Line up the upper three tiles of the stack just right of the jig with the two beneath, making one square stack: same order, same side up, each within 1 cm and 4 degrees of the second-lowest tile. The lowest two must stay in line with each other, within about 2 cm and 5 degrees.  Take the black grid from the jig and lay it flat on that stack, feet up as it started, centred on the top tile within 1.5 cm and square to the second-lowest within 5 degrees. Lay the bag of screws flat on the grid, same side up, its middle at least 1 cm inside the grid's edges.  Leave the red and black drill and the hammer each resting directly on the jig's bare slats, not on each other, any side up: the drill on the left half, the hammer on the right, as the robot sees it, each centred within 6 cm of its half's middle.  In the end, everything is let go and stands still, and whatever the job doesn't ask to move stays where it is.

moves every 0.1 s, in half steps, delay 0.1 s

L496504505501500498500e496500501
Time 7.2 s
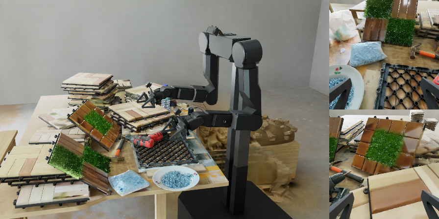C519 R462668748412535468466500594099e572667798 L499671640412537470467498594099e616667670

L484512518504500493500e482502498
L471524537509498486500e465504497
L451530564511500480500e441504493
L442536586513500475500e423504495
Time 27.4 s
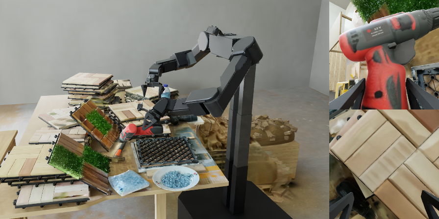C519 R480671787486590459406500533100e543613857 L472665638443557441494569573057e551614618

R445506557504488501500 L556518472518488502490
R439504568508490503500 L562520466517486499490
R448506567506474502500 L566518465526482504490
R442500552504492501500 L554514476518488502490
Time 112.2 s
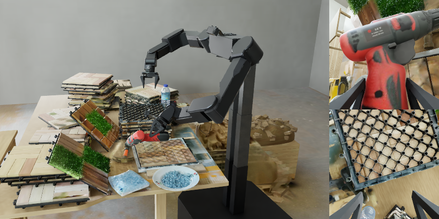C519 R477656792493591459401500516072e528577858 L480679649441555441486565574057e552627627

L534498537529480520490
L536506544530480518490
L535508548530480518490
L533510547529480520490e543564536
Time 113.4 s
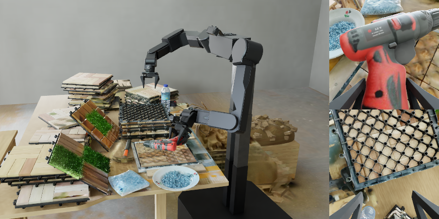C519 R477656792493591459401500516072e528577858 L511692660451566442431511571057e581656644

L502504526516494510490e554536558
L497510520511492512490
L501512517511494506490
L496510518507498504490
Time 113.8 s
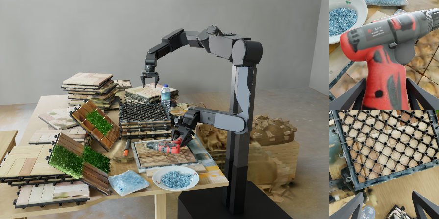C519 R477656792493591459401500516072e528577858 L514696662451567444426503568057e592662652

L489510513e533520553
L492512512e537522561
L502512513504494499490
L499514510
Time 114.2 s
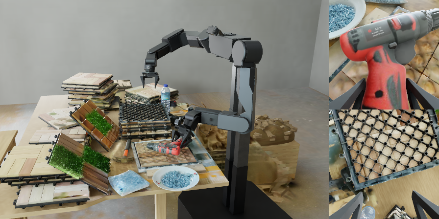C519 R477656792493591459401500516072e528577858 L514698663451568445426501568057e598665659

L487504506e513510536
L488508511e518512542
L497514516505498504490
L497514514
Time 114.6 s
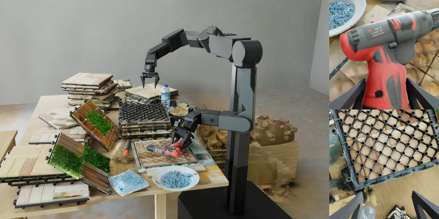C519 R477656792493591459401500516072e528577858 L513701663451567445426502568057e601666663

L497502509
L492496512
L491496514
L491496514
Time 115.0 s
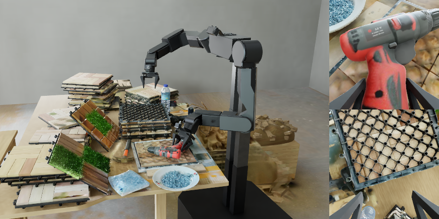C519 R477656792493591459401500516072e528577858 L514702662451567445427502568057e602667664

L491496514
L492496512
L496496507
L497496501
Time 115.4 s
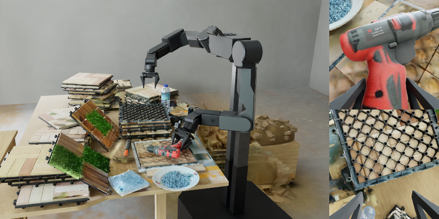C519 R477656792493591459401500516072e528577858 L513702664450568445426501568057e601667665

L497496501
L497496501
L497498501
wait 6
L498498499500500500534
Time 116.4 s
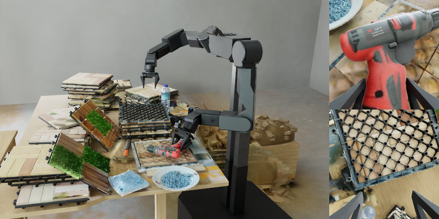C519 R477656792493591459401500516072e528577858 L513702664450568446426500568057e601667665

L498498499500500500534
L500500500501500498529
L511516499500500494509
L513518500500500494500
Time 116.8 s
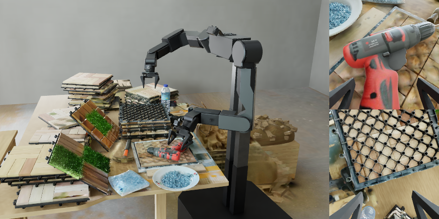C519 R477656792493591459401500516072e528577858 L511699664448566445426498568089e601667665

L513518500500500494500
L510516501
L508512501
L506510500
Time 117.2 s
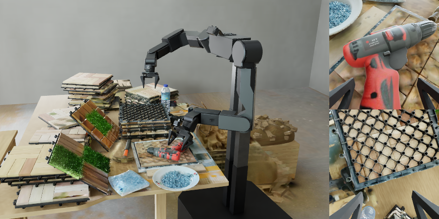C519 R477656792493591459401500516072e528577858 L511700664449566445426499568089e601667665

L509484505
L515464511
L508436522
L504418518499504504500e507500504
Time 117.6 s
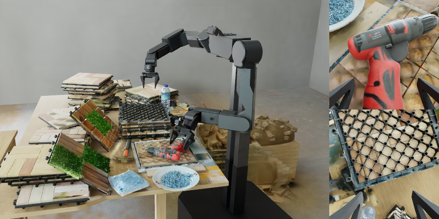C519 R477656792493591459401500516072e528577858 L515697666453569445425502567089e600667665

L461422504504516501500e480496489
L433438492512520496500
L414446480508522496460
L409450463503518499460
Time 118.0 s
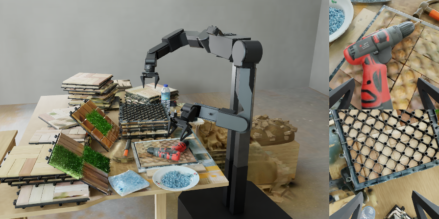C519 R477656792493591459401500516072e528577858 L508687670450574455435503576082e595666662

L427470461502518494475
L429486468503518492500
L429486461501518492500
L426488463501518490500
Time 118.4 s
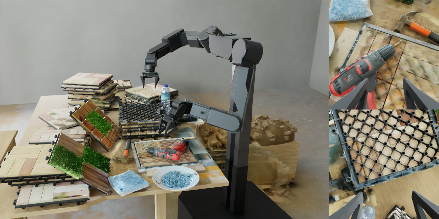C519 R477656792493591459401500516072e528577858 L493683667447578467449501586049e583661653

L427494461501516492500
L427506465502518488500
L436512466502516488500
L434516463501514490500
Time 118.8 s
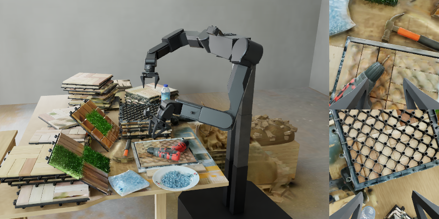C519 R477656792493591459401500516072e528577858 L479683665449584479464502593049e572655648

L434524465502516488500
L449522470501512490500
L452516473503508492500
L454518485505512491500
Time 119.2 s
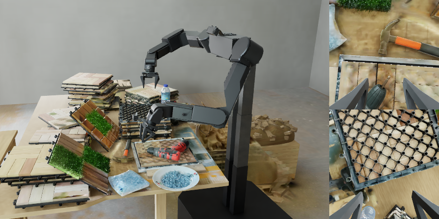C519 R477656792493591459401500516072e528577858 L467688661453587487476502597049e563649645

L467508480502506494500
L467502491503504497500
L468506502504508495500
L473502499503504497500
